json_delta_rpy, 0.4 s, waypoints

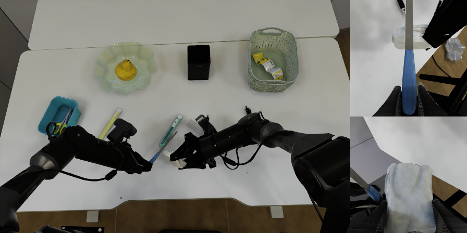R 222 35 111, -28 86 -43, -30 -50 -81, 37. L 200 122 139, -1 -64 -77, -49 -67 56, 14. Camera 8 1 887, 41 6 -91, 4 -100 -5

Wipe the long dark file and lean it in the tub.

{"right": {"position": {"x": -7.1, "y": 21.8, "z": 20.1}, "rotation": {"roll": 0.9, "pitch": -1.3, "yaw": 1.6}, "grip": 0.00}, "left": {"position": {"x": -0.6, "y": 0.1, "z": -0.5}, "grip": 0.00}}
